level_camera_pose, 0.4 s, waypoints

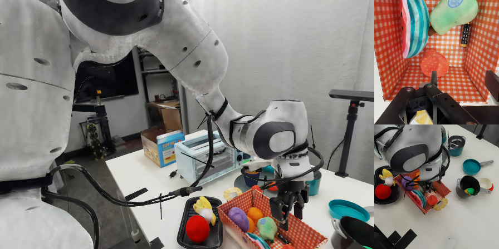R 252 439 423, 4 99 -9, 87 1 50, 65. Camera 570, -3 28 96, 99 10 0
R563610356504599491587501550065

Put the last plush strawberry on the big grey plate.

R557609349504599490588502547064
